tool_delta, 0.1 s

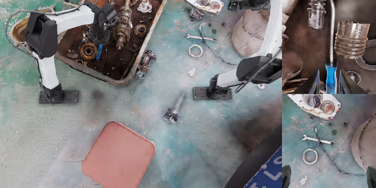R 402 586 529, -2 89 46, 100 1 3, 98. L -231 849 531, -17 98 7, 97 18 -14, 28. Camera 894, -1 96 27, 100 1 0

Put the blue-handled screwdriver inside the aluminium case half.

L501501510500500500499
